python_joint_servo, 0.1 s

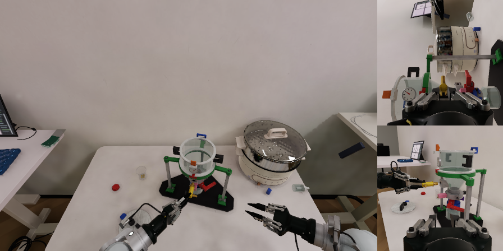R joints -59 7 -17 101 58 30 -32, 393 -214 200, 48 84 -26, 87 -50 0, 28. L joints 59 -45 23 -106 58 5 -18, 437 1 203, 72 -70 0, 0 1 -100, 16. Camera 100 -9 833, 76 2 -65, 2 -100 -1
right.servo_j([-1.035, 0.127, -0.303, 1.763, 1.021, 0.521, -0.553])
right.gripper.move(0.028)
left.servo_j([1.022, -0.786, 0.395, -1.845, 1.021, 0.092, -0.320])
left.gripper.move(0.016)

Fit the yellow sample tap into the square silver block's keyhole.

right.gripper.move(0.029)
left.servo_j([1.008, -0.800, 0.395, -1.839, 1.023, 0.101, -0.297])
left.gripper.move(0.000)
